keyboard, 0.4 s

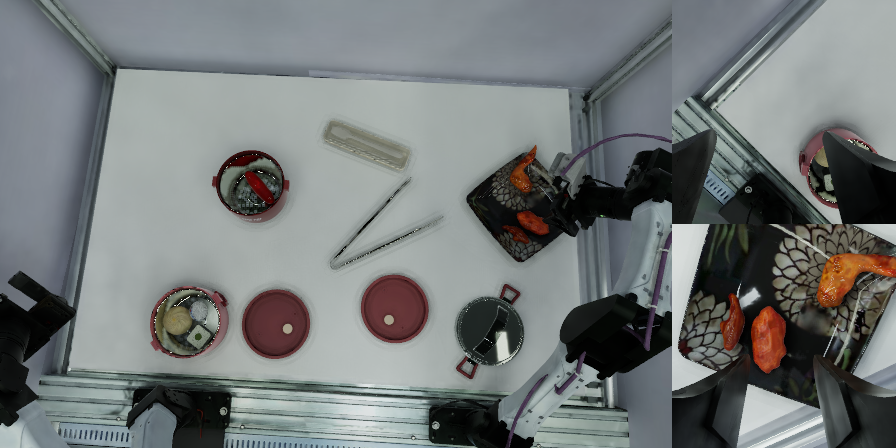R 452 914 228, -52 80 29, 52 4 85, 55. L -490 753 2, -43 77 47, 73 0 68, 89. Camera 1009, 0 98 21, 100 0 0

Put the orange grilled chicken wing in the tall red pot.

R> d4 f1 w2
